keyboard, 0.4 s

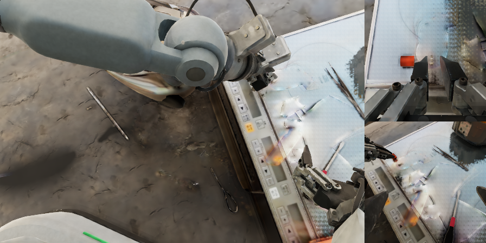R 222 481 58, 21 66 72, 96 0 -28, 101. L 165 610 257, 58 79 20, 33 0 -95, 15. Camera 864, -7 97 24, 100 7 0

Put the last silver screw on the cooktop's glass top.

L> a42 r3 s11 q1
